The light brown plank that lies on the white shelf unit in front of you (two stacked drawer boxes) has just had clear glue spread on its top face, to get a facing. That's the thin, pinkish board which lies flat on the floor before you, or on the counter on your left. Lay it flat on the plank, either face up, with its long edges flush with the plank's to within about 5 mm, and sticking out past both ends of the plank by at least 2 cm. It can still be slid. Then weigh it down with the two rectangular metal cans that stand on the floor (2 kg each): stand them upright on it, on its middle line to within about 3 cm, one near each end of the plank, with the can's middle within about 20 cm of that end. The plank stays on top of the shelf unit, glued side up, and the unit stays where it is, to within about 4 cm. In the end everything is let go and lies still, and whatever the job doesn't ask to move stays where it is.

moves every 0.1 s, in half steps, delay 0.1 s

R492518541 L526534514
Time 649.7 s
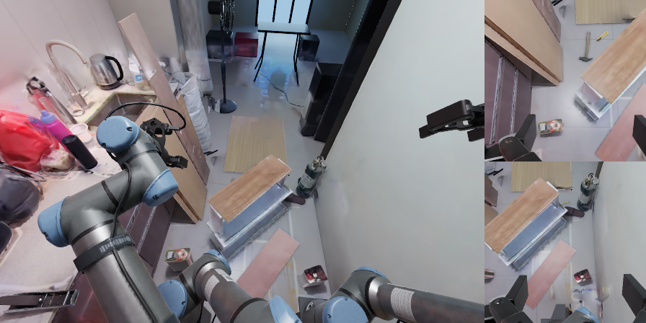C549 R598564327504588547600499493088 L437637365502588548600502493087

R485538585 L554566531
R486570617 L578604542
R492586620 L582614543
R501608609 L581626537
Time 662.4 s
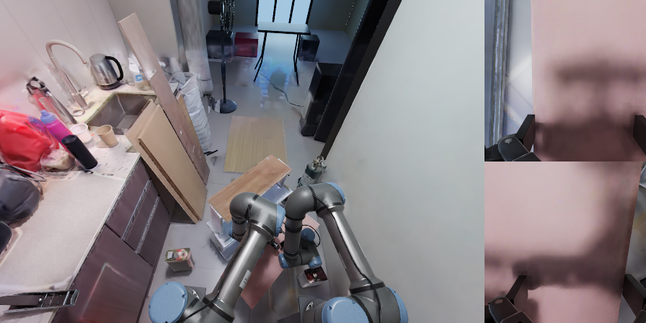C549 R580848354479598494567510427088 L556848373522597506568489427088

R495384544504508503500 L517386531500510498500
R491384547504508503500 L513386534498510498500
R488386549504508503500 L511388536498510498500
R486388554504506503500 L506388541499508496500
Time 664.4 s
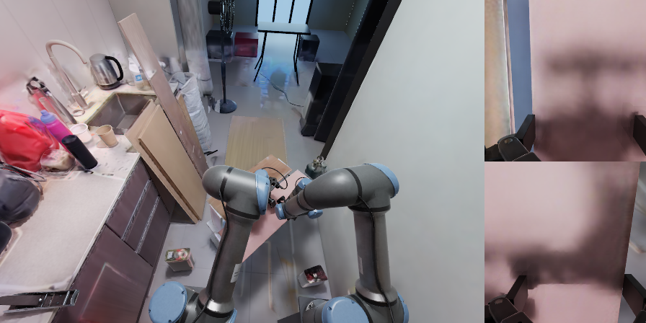C549 R567784394478598496563511423088 L545784414522597505563489423088

R479484533 L496490516
R474482540 L492488523498498498500
R474484538502496502500 L493488521
R474486538 L493488521
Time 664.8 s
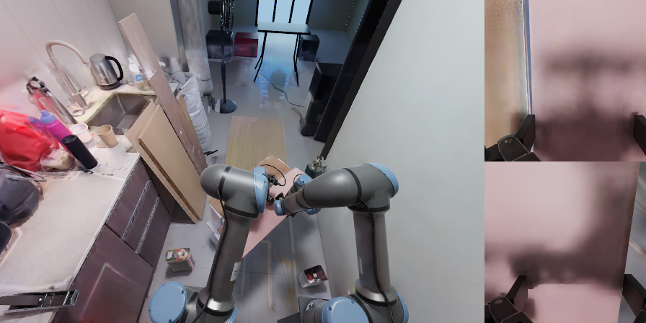C549 R565782399478598496563511423088 L542782418523597505564489424088

R474486538 L493488519
R474486536 L493488521500500498500
R478490527 L498492512
R477492529 L498494514
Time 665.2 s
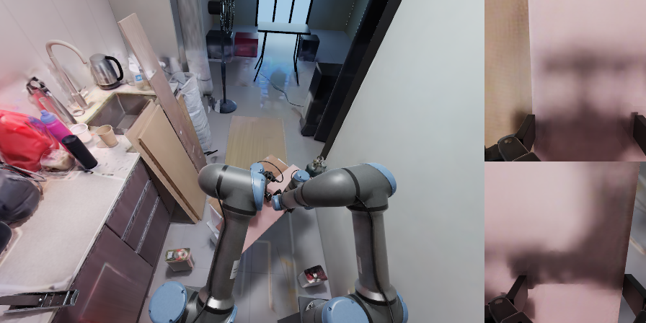C549 R563781404478597495564510424088 L540781422523597505565489425088

R475494531 L496496516
R472492538504498503500 L490496523
R472492536 L491498519498500498500
R472492536 L491498519
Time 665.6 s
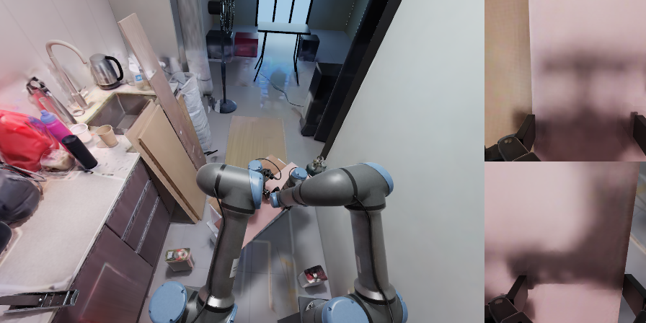C549 R560780408478597495565511424088 L537779427523597506565489425088

R472492536502496502500 L491498519
R472492536 L493500521498500498500
R477492529 L498500512
R476494527 L496502512
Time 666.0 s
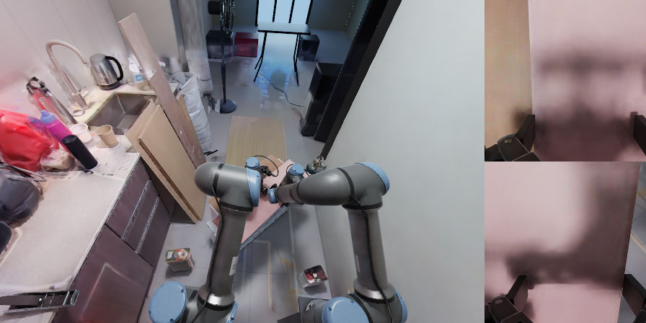C549 R557779413478597495566511425088 L534779431523597506566489425088

R475496529 L494504513
R470496536 L491504521
R470496536 L491504521
R470496536 L491504521
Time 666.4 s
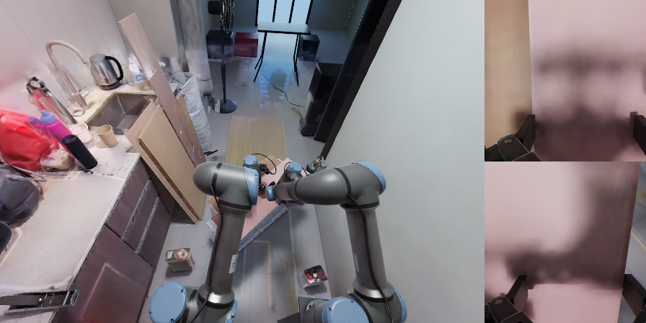C549 R555780417478597495566511425088 L531779436523597506566489425088

R470496536 L491504519
R472496536 L493504519
R476496527 L496502512
R476498527 L498504512
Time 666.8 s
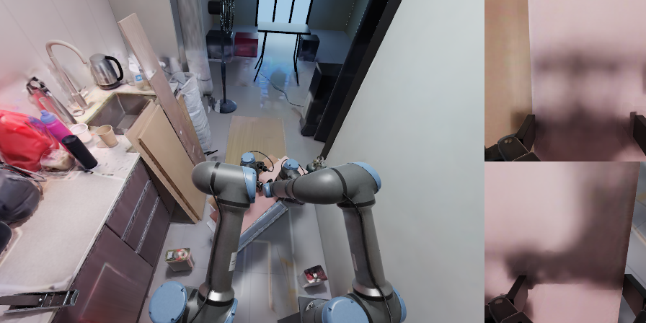C549 R552780422478597495566511425088 L528779440523597506566489425088

R473498528 L496506514
R470498536 L493508521
R470498534 L491508519
R470500534 L491508519
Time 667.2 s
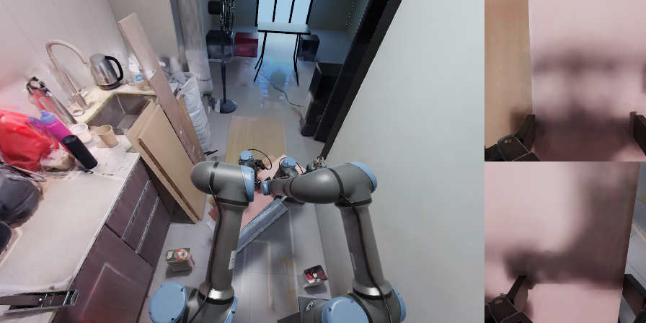C549 R549780426478597495566511425088 L526780445523597506566489425088

R470500536 L491508519
R470500536 L491508519
R476498527 L497506510
R476498525 L498508510
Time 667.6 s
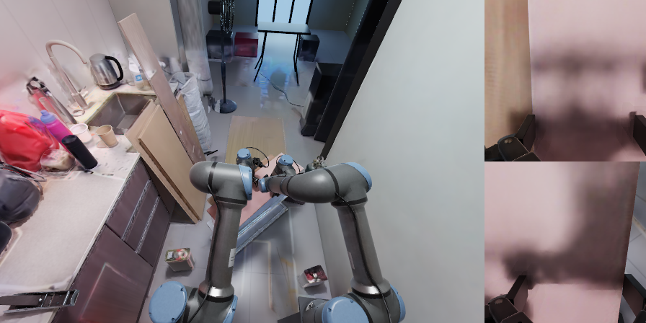C549 R546781431478597495566511425088 L523780449523597506566489425088

R473498528 L496508514
R469500534 L493510519
R470502534 L491510517
R473502530 L496510516
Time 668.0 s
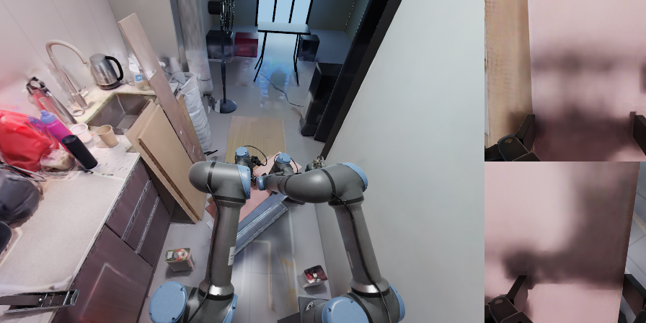C549 R543782435478597495566511425088 L520781453523597506566489425088

R473500530 L496510514
R474498526 L498510512
R474498524 L498508510
R479496519 L501506504
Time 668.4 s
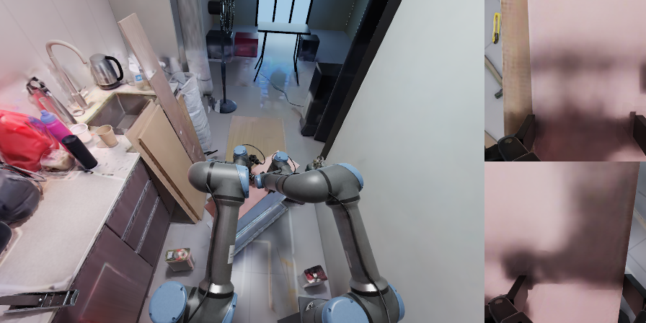C549 R541783439478597495566511425088 L518782457523597506566489425088

R479498519 L502508502
R481498517 L502508502
R479498519 L501508504
R481496517 L504508503
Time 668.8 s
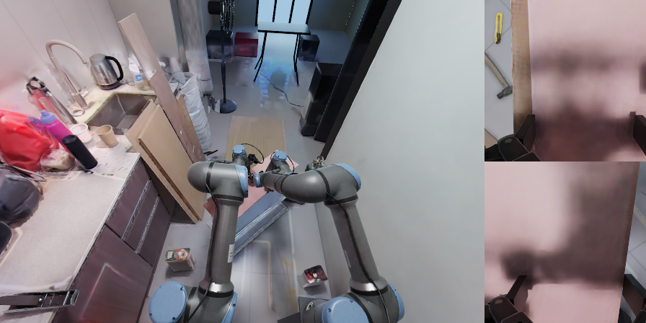C549 R539784441478597495566511425088 L516783459523597506566489425088

R479498517 L504508503
R481498517 L504508501
R481496515 L504506499
R481496515 L504506499
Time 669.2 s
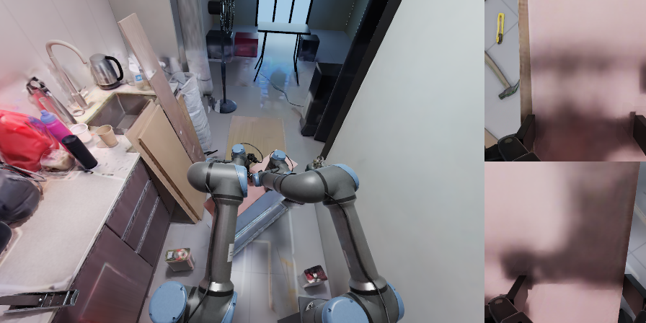C549 R538785443478597495566511425088 L515783461523597506566489425088

R482496513 L506506499
R482496513 L506506499
R484494512 L507506497
R484494512 L507506497
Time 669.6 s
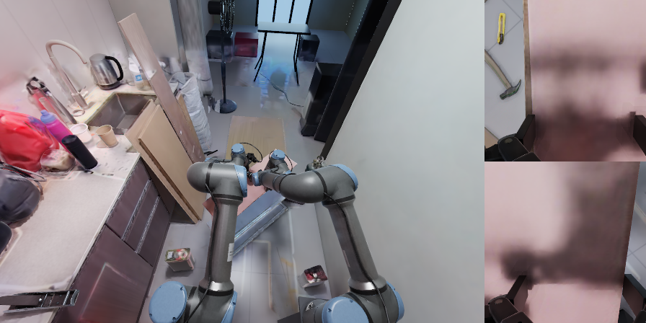C549 R538785444478597495566511425088 L514784462523597506566489425088

R484496512 L507506495
R484496512 L507506497
R482496511 L507506497
R482494511 L507506497
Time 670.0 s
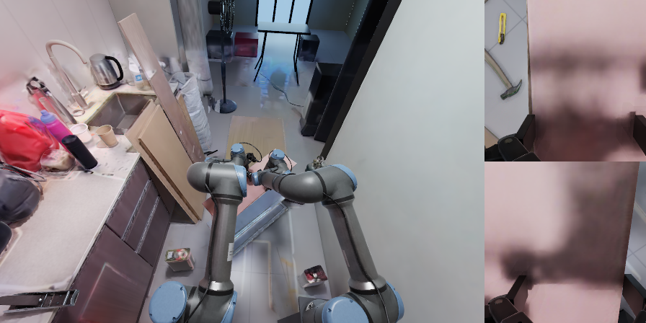C549 R537785445478597495566511425088 L514784463523597506566489425088

R484496512 L507506497
R484496512 L507506497
R484496512 L507506497
R484494512 L507506495
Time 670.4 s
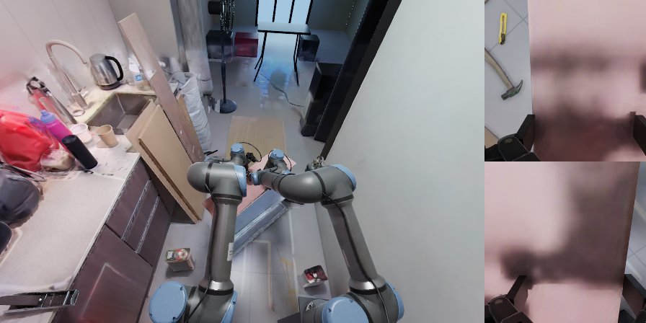C549 R536785445478597495566511425088 L513784464523597506566489425088

R484494512 L509504495
R484494510 L509504493
R487494508 L509504493
R487494508 L509506491
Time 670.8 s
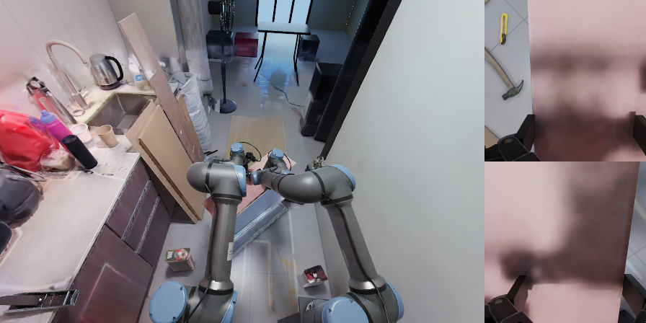C549 R536786446478597495566511425088 L513784464523597506566489425088

R487494508 L509506491
R487494508 L509506491
R487494508 L511504492
R487494508 L511504492
R487494508 L509504491
R487492508 L509504491
R487492508 L511504492
R487492508 L511504492
R487492508 L509504491
R485496506 L509508491
R485498506 L509512491
R485502506504502501500 L509516491
R485502506 L509514493
R485500506 L509512493
R485500506 L509512493498504500500
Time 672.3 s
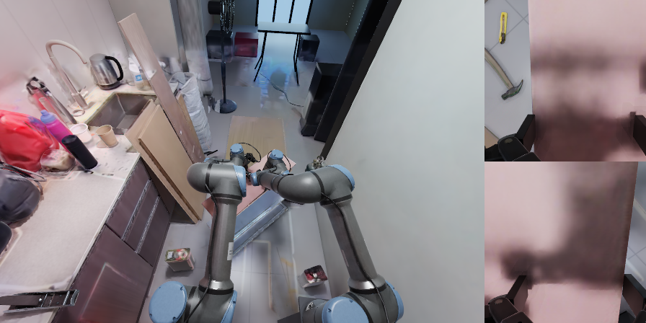C549 R536787446479598495565511425088 L513786464523597506566489425088

R485500506 L509512493
R485500506 L509510493
R487498504502502502500 L509510491
R487498506 L509508491
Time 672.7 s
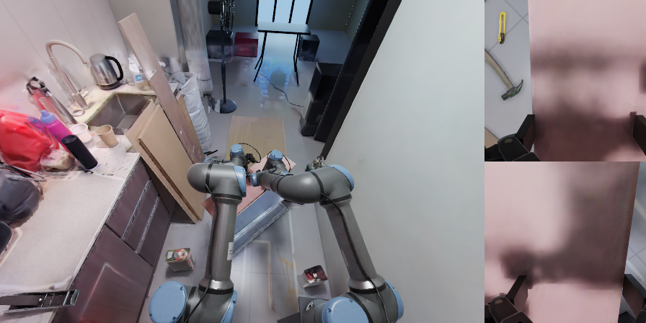C549 R535788446479598495565511424088 L512787464523597506565489425088

R487498506 L509508493
R487498506 L509508493
R487498506 L509510493
R487498506 L509510493
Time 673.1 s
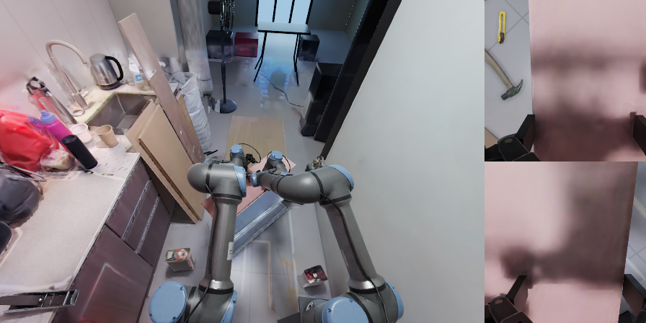C549 R535788445479598495564510424088 L512788464523597506565489425088

R487500506 L509510493
R487500506 L509510493
R487500506 L509510493
R487498508 L509510493
